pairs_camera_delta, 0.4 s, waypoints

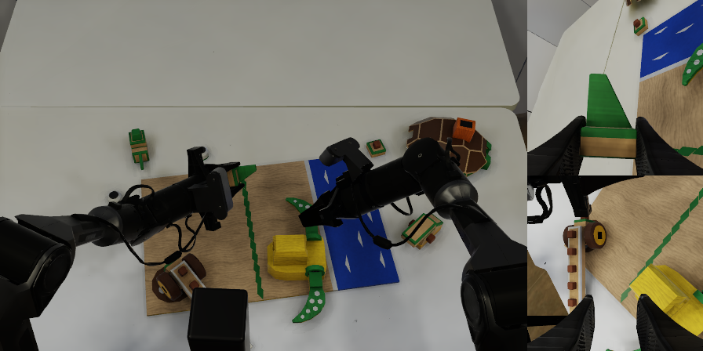R 79 63 1044, -72 35 60, 54 -25 80, 25. L -52 1 1139, 67 -32 67, 20 95 25, 31. Camera 1082, 0 -58 -82

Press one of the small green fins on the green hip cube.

R: position x=+0 y=+1 z=-3 rotation rx=-0.1 ry=+0.1 rz=+0.4 grip=-1 | L: position x=+47 y=+49 z=-26 rotation rx=+3.0 ry=+9.2 rz=+10.4 grip=-31
